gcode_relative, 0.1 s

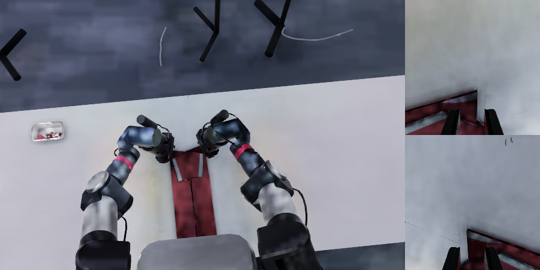R 463 -47 30, 13 36 -92, -93 -28 -24, 23. L 455 84 30, 6 -33 -94, 96 -22 14, 22. Camera 1 -30 1305, 37 -2 -93, -10 -100 -2

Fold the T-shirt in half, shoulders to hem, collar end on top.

T1 G91 G1 X0.4 Y0.6 Z0.9 A0.0 B0.0 C0.0 S21.8
T2 G91 G1 X0.0 Y-0.3 Z0.5 A0.0 B0.0 C0.0 S21.6
